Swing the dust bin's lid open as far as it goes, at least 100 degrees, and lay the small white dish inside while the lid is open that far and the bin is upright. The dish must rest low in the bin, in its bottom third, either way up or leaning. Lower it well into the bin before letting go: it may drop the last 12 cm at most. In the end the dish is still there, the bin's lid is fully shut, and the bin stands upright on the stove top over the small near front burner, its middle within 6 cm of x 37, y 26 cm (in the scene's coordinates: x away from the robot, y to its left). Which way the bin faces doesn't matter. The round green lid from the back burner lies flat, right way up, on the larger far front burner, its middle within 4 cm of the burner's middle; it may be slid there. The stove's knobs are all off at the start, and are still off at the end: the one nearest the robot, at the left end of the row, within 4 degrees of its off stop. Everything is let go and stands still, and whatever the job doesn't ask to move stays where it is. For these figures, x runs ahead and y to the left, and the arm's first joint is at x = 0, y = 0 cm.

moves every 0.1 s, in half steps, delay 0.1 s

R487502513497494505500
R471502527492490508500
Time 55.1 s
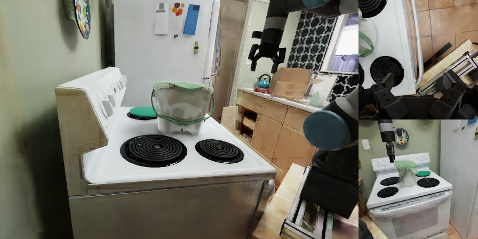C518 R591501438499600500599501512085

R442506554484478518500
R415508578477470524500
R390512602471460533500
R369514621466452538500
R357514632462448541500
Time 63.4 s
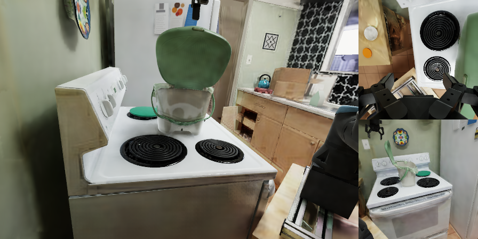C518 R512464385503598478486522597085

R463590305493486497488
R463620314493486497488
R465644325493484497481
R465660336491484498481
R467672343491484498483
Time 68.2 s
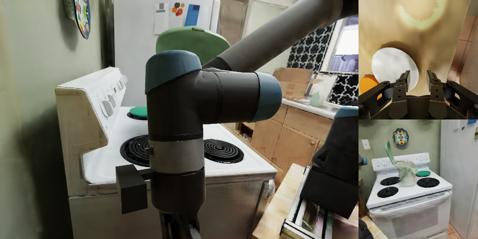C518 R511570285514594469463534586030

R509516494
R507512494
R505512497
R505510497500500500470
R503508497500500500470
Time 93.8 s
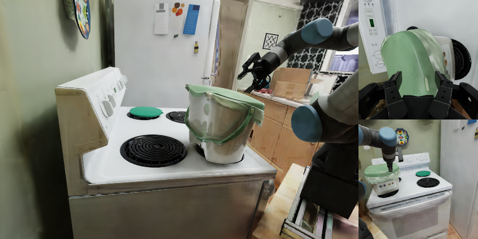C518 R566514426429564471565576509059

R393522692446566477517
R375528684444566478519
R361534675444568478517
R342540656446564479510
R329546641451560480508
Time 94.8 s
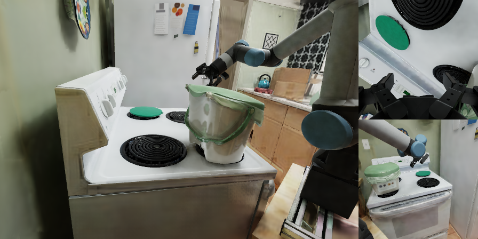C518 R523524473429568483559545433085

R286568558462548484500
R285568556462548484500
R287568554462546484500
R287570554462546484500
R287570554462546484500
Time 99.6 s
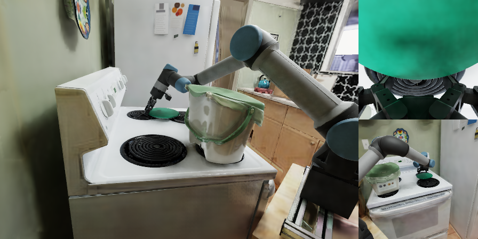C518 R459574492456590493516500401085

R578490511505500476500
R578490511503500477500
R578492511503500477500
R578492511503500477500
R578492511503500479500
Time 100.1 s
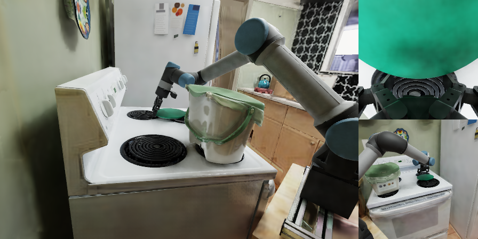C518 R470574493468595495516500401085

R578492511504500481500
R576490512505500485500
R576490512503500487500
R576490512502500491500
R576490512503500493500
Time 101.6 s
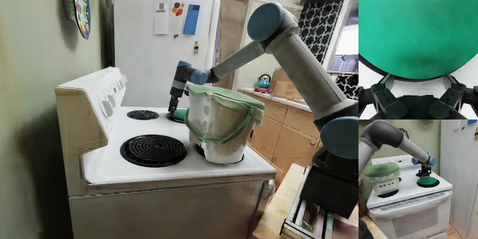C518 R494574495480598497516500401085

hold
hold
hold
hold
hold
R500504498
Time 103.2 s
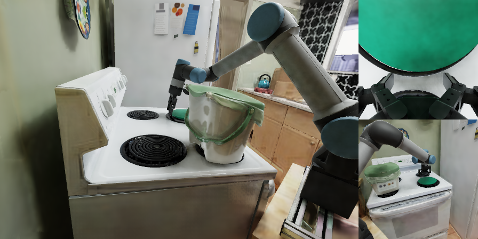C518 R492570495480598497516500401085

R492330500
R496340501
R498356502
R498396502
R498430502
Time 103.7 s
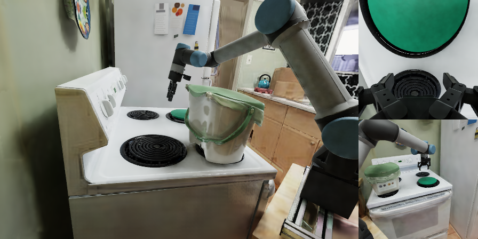C518 R491550495480598496516500401085

R498456502
R498472502
R498478502
R498484502
R500490500
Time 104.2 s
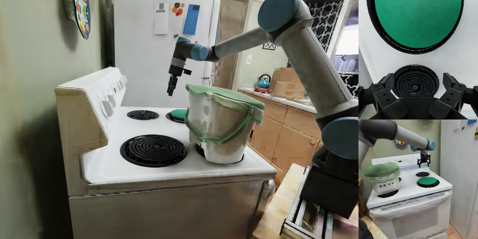C518 R491544495480598497516500401085

R500496500
hold
hold
R500504500
R500506500
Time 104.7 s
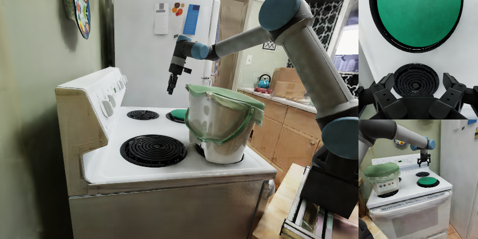C518 R491543495479598497516501401085

R502506500
R502506500
R502506500
R502504500
hold
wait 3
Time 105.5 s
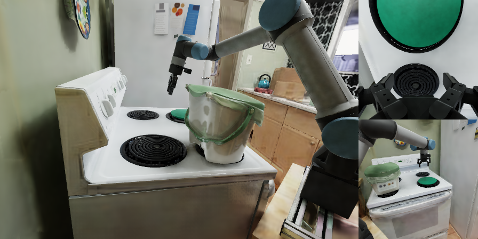C518 R491543495479598497516501401085

hold
hold
hold
hold
hold
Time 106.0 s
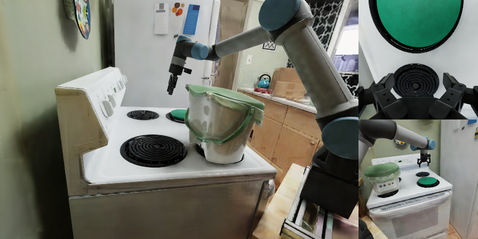C518 R491543495479598497516501401085

hold
hold
hold
hold
hold
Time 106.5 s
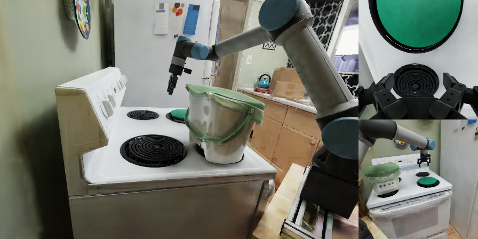C518 R491543495480598497516500401085

done
